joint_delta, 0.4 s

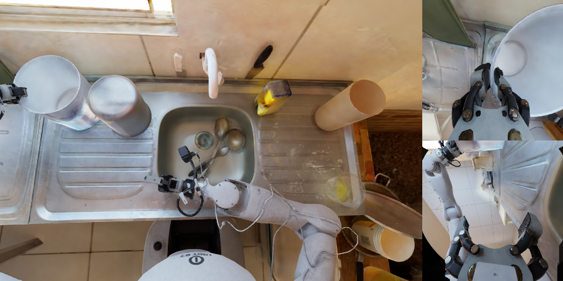R joints -39 -55 18 -118 52 18 3, 319 142 112, 23 96 -17, -6 -16 -98, 120. L joints 148 35 -152 -52 -21 3 -66, 579 523 182, 43 2 -90, 17 -98 5, 5. Camera 284 9 866, 21 -8 -97, -2 -100 8

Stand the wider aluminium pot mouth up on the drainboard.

R546486481551399467532500 L498505501506503499493529
